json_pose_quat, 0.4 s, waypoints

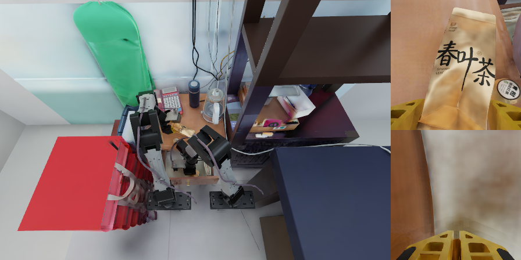R 166 68 254, -22 19 -96, 97 2 -22, 4. L 373 134 425, -14 -61 -78, -99 15 6, 52. Camera -95 24 1236, 48 0 -88, -1 -100 0
{"right": {"position": [0.166, 0.068, 0.254], "rotation": [0.148, -0.702, -0.697, 0.011], "gripper": 0.004}, "left": {"position": [0.373, 0.134, 0.425], "rotation": [0.266, 0.625, -0.708, 0.193], "gripper": 0.052}}

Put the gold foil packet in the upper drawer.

{"right": {"position": [0.162, 0.058, 0.251], "rotation": [0.145, -0.709, -0.689, 0.022], "gripper": 0.024}, "left": {"position": [0.378, 0.133, 0.441], "rotation": [0.256, 0.618, -0.711, 0.215], "gripper": 0.045}}
